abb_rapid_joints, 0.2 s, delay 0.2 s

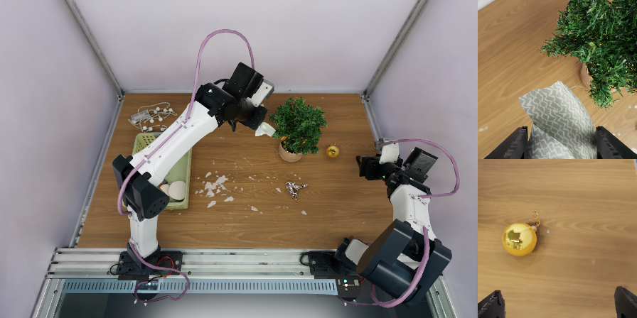R joints -36 67 38 -14 -33 -27, 309 -416 136, 81 8 -59, 9 -100 -1, 64. L joints -42 113 122 -58 -3 -2, 387 -33 270, 52 -41 -75, -62 -78 0, 39. Camera -112 19 849, 51 0 -86, 0 -100 0
T_ROB_R: MoveAbsJ [-35.9,67.2,37.5,-14.2,-32.6,-26.7], vmax, fine, tool0;
T_ROB_R: g_MoveTo 63.5;
T_ROB_L: MoveAbsJ [-42.3,112.9,121.9,-58.2,-2.7,-2.4], vmax, fine, tool0;
T_ROB_L: g_MoveTo 38.7;

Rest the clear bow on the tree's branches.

T_ROB_R: g_MoveTo 64.3;
T_ROB_L: MoveAbsJ [-43.5,115.6,127.4,-59.9,-0.8,-0.2], vmax, fine, tool0;
T_ROB_L: g_MoveTo 37.2;
